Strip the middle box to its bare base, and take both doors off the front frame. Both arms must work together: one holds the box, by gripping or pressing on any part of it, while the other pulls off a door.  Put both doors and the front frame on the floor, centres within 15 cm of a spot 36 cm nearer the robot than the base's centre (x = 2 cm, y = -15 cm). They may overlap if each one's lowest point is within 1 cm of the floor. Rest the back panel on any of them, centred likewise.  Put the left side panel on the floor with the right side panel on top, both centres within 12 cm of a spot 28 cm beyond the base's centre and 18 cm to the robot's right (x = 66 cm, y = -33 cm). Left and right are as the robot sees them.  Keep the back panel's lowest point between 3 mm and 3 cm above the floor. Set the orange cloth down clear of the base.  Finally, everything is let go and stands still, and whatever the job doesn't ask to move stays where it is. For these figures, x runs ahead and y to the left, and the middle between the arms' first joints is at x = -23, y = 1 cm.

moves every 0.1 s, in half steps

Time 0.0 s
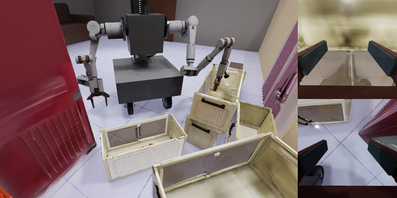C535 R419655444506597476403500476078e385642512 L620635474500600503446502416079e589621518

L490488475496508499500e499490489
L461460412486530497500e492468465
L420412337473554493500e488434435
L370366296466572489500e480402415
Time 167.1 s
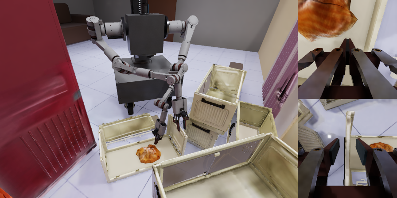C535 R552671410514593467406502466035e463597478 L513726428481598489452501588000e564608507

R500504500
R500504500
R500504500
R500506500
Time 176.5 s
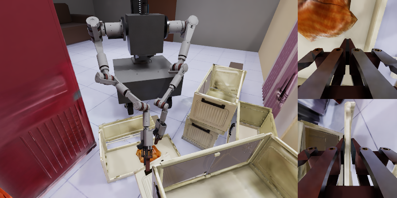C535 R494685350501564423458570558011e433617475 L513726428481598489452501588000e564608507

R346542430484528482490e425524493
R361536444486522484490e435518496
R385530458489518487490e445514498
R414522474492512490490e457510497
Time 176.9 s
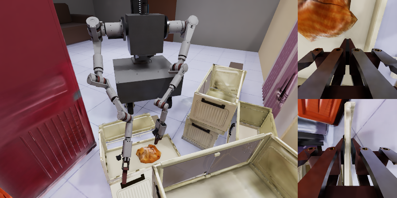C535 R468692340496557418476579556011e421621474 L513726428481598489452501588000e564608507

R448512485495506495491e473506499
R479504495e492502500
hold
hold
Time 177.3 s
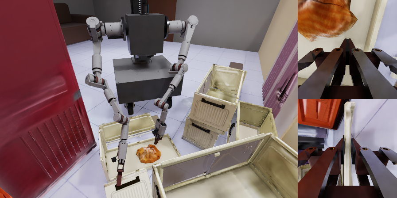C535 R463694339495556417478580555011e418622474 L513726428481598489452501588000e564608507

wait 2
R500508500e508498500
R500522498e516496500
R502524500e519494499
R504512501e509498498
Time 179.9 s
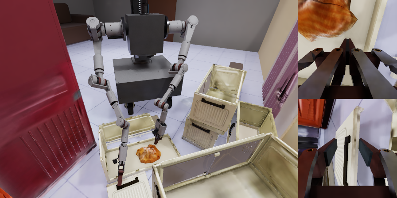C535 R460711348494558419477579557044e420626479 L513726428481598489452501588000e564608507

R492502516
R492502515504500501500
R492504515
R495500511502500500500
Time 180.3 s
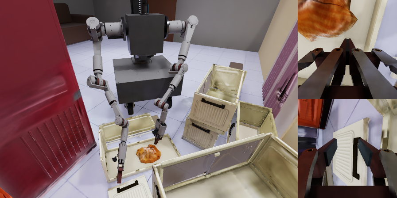C535 R459712351494560420477577559044e417628481 L513726428481598489452501588000e564608507

R493502511504498501500
R493502511
R494502507
R497492503510500502500
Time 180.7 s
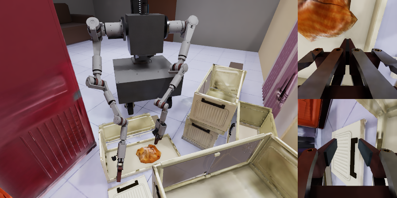C535 R458712353494562422476575562044e414629482 L513726428481598489452501588000e564608507

R498478500519500505500
R499470498521502505500
R501478494512500503500
R501492496
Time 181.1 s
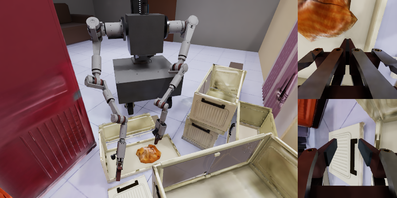C535 R458708353492570429474567569044e415626478 L513726428481598489452501588000e564608507

hold
hold
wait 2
R502498500e502500500
R504490499501500502500e506498500
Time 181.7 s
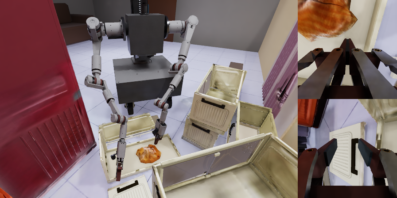C535 R458707352492570429474567569044e415626478 L513726428481598489452501588000e564608507

R506478500504498507500e511496499
R511466499506494510500e515496498
R510458501508492510500e518496501
R510450501509492513500e523492498
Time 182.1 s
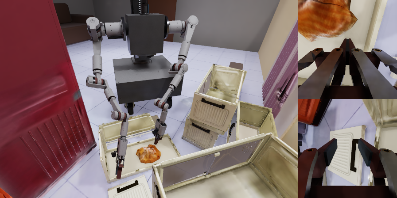C535 R458702353489573433466561572044e417626478 L513726428481598489452501588000e564608507

R509444504513492514500e528490497
R508440508515490512500e530488495
R503438511517488513500e528488497
R498440516519486513500e530486497
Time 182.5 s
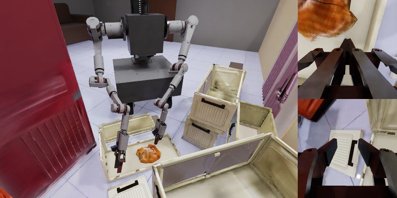C535 R459689356485580442451545575044e424623477 L513726428481598489452501588000e564608507

R497440522520484509500e532486498
R493444527523484508500e532486498
R490450532525484506500e530482495
R491454537526482504500e530482495
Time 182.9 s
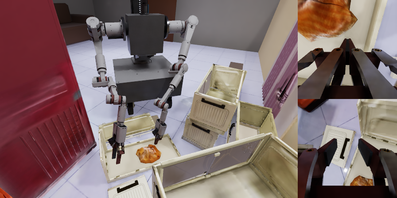C535 R457679362486588454440529574044e430620477 L513726428481598489452501588000e564608507

R488458540524482502500e527486499
R489464543523482498500e525486500
R492472541521482497500e523488500
R492476539519484497500e519488499
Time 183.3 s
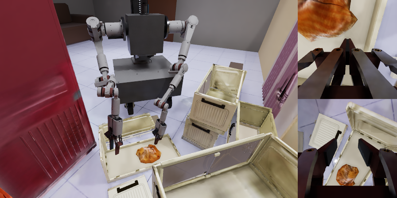C535 R454671372492595471428515568044e435617476 L513726428481598489452501588000e564608507

R495480538518486494500e517488498
R496484532514488495500e515490500
R498490522509492496500e511494499
R501494513507496498500e504496499
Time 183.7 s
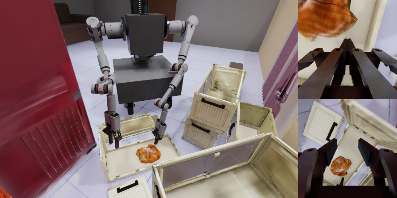C535 R453668378496598479423511563044e438615476 L513726428481598489452501588000e564608507

R501498504e502498499
hold
hold
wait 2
R498500500500496500500e498502501
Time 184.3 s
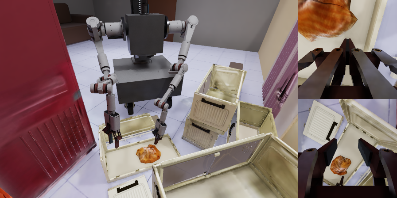C535 R453668378497598480423510563044e438615476 L513726428481598489452501588000e564608507

R491500502500490500500e492504500
R485498502501482502500e486506498
R477496502503472505500e481504495
R470496505503464505500e475506494
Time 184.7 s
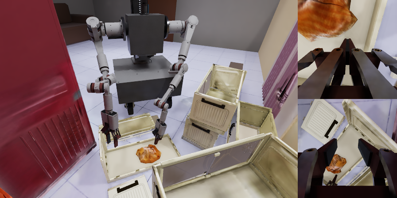C535 R450666378499598481413508548044e435615475 L513726428481598489452501588000e564608507

R466496506505460505500e471508493
R463496507505456505500e467506492
R461492507503454505500e465508493
R461492507503452505500e465508493
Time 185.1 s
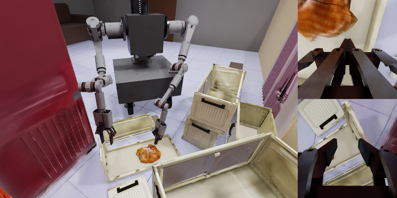C535 R443665380501599484401504516044e428617473 L513726428481598489452501588000e564608507

R461494509503452505500e465506493
R463492509503454505500e464506495
R466492510501456502500e466506496
R471492507501462502500e472506497
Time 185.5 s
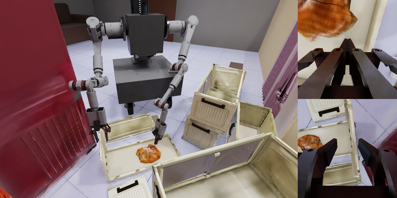C535 R436663382504599486402502481044e422618472 L513726428481598489452501588000e564608507

R474494506501470502500e476504496
R480496505500476502500e482504499
R487498503500486502500e489504501
Re496500499
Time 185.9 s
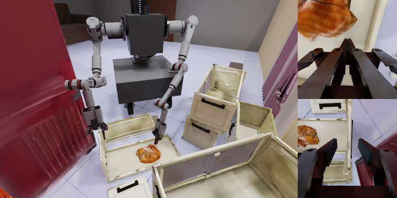C535 R433663383505599487405500468044e418619472 L513726428481598489452501588000e564608507

hold
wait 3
R498530501e496510509
R489588503e484528529
R487602509e481532532
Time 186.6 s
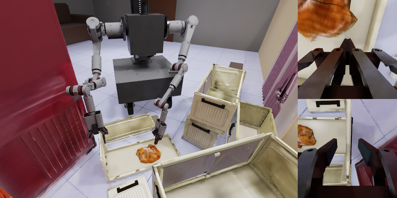C535 R432674383505599487406500467044e417622475 L513726428481598489452501588000e564608507

R491556510e491518518
R497512503
hold
hold
hold
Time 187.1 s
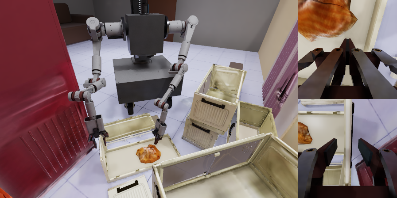C535 R431679385505599488406500467044e416624477 L513726428481598489452501588000e564608507

R500500500500502500460
R500500500500500500460
R500500500500500500467
R500500500500500500486
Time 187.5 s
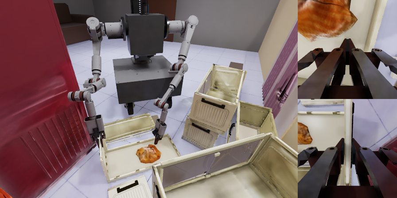C535 R431679385505599488405501468011e416624477 L513726428481598489452501588000e564608507

R500500500500500500490
R500500500500500500490
R500500500500500500490
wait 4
R500498500
R500494500
R500492500
R500492500
R500492498
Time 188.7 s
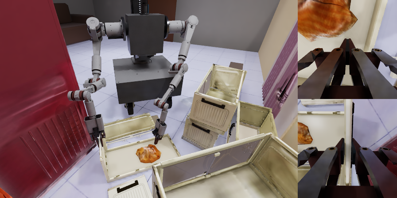C535 R431678385505599489405501468011e416624477 L513726428481598489453501588000e564608507

R500490498
R500490498
R500490498
R500490498
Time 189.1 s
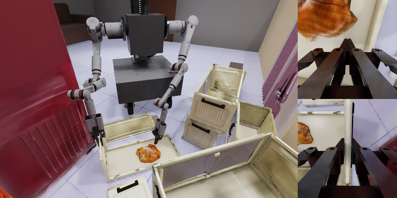C535 R431676386505599489405501468011e416623477 L513726428481598489453501588000e564608507

R500490498
R500484500
R500480500
R500486498 L503512511
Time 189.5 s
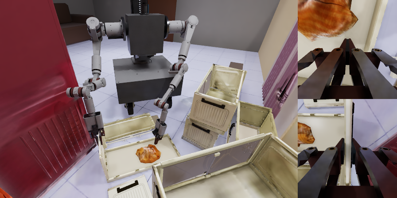C535 R431673385505599488405500468011e416623476 L513726428481598489452501588000e564608507

R500496498 L502516517
L501502502
hold
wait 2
R500484500e501496496
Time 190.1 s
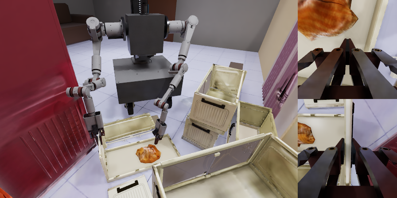C535 R431672385505599488405501468011e416622475 L514726428482598489452501588000e564608507

R500458500e503488488
R500452498e503486486
R501472496e502492492
R500492498
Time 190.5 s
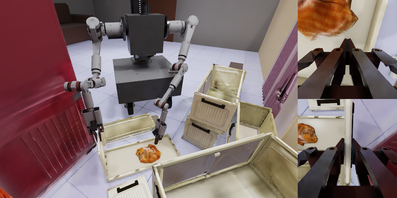C535 R431665385505599488405501468011e417620473 L514726428482598489452501588000e564608507

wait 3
R500500498e500502502
R504502493496508499490e501502502
R510502486494516499490e503504505
R513502481493522496491e505502503
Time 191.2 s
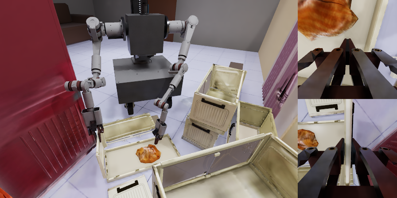C535 R432665382504599485403500474011e417620473 L514726428482598489452501588000e564608507

R517500473489528493491e507504506
R522500470487534493491e509504506
R524500469488536491491e511504507
R529498466486538488491e511504507
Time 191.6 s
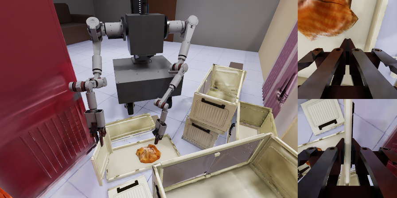C535 R437664375505596473400506503010e419621475 L514726428482598489452501588000e564608507

R530496464487540486491e511504507
R532494463485542486491e510504509
R534492465486540484490e510506509
R535492468486538482490e510506511
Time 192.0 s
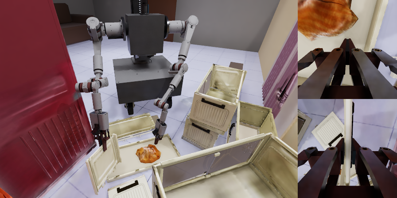C535 R443662366506592461407520533011e421622476 L514726428482598489452501588000e564608507

R533490469486538480491e510506511
R532490471486534480491e510506511
R529490474488530481490e508506508
R526490480490524483490e506504508
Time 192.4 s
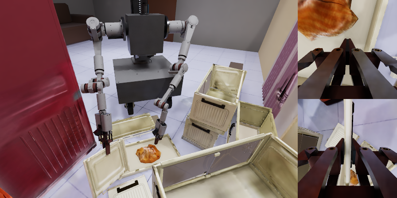C535 R449660361507587452421534550011e423623478 L514726428482598489452501588000e564608507

R523492483491520485490e507504506
R517494490495514488490e505502503
R510496494498508493490e502500500
R503498497e500498498
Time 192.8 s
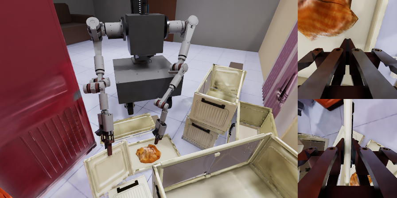C535 R452659358509584447430543557011e423624479 L514726428482598489452501588000e564608507

hold
hold
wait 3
R503504497e500500500
R509512488496506499490e498502501
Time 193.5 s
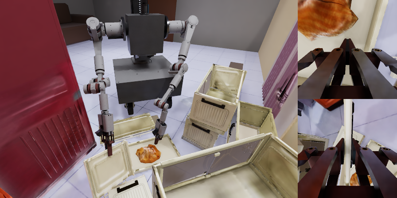C535 R452659358509584447430543557011e423624479 L514726428482598489452501588000e564608507

R520518478491512496490e493506504
R528528470488514491490e488508505
R534540465486514488490e486508505
R537548466485516486490e486510507
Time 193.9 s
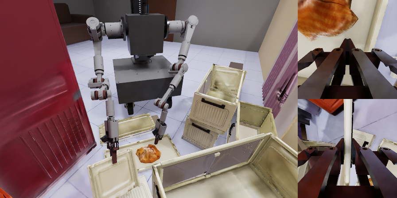C535 R460665350509577437442555560011e421625480 L514726428482598489452501588000e564608507

R541554469484518483490e483512508
R541560475482516481490e481512510
R538562481485514478490e481512510
R532564488487514476490e482510508
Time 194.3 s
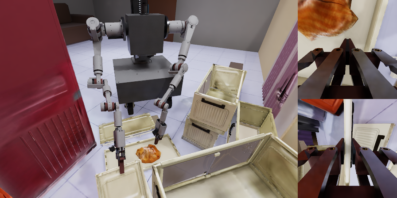C535 R468678345512567427461571559011e418628482 L514726428482598489452501588000e564608507

R527560492487512478490e482510508
R521552499490508481490e484508506
R516544502492506482490e486506505
R512536503495504486490e491506504
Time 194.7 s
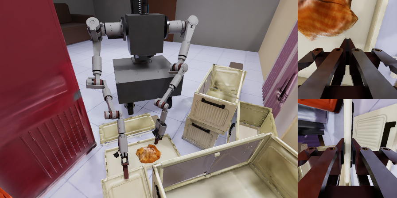C535 R473688344516560421476580555011e415629483 L514726428482598489452501588000e564608507

R505522503498502493490e495502503
R502508500e498502501
hold
hold
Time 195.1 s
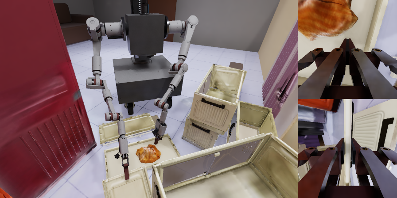C535 R473691345517559421478580555011e414630484 L514726428482598489452501588000e564608507

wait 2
R500506500e502500500
R500522500e506498500
R500526500e506498500
R500512500e502498499
